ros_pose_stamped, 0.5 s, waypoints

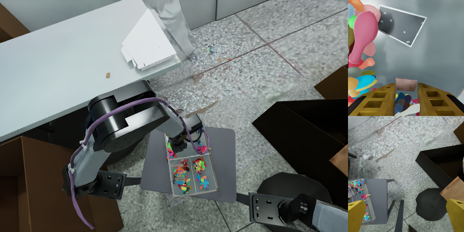R 278 -355 316, 49 -2 -87, 0 -100 2, 93. L 201 52 -158, -1 2 -100, -90 -44 0, 22. Camera 51 0 561, 37 11 -92, 13 -99 -7
right_pose: {position: {x: 0.2775, y: -0.3554, z: 0.3165}, orientation: {x: 0.968, y: 0.001, z: 0.251, w: 0.008}}
right_gripper: {position: 0.0930}
left_pose: {position: {x: 0.2014, y: 0.0519, z: -0.1576}, orientation: {x: -0.848, y: 0.530, z: 0.007, w: 0.004}}
left_gripper: {position: 0.0218}

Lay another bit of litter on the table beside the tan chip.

right_pose: {position: {x: 0.2775, y: -0.3555, z: 0.3166}, orientation: {x: 0.968, y: 0.001, z: 0.251, w: 0.009}}
left_pose: {position: {x: 0.2076, y: 0.0582, z: -0.0821}, orientation: {x: -0.849, y: 0.529, z: 0.004, w: 0.006}}
left_gripper: {position: 0.0158}
